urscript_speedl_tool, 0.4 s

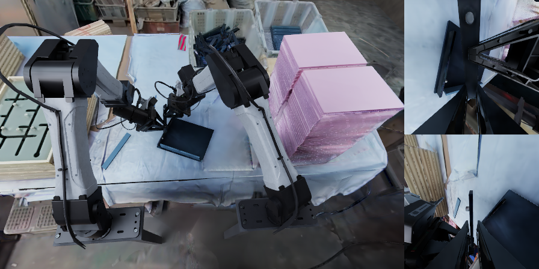R -122 670 489, -70 71 -3, 71 70 7, 16. L -133 672 429, 71 70 6, 70 -71 5, 18. Camera 768, 3 86 51, 100 -4 0

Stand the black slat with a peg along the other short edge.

speedl(in_tool([-0.001, 0.001, -0.001, 0.00, 0.01, 0.00]), a=5) # right
rq_move(255) # right
speedl(in_tool([0.001, -0.002, 0.000, 0.01, 0.01, 0.01]), a=5) # left
rq_move(255) # left
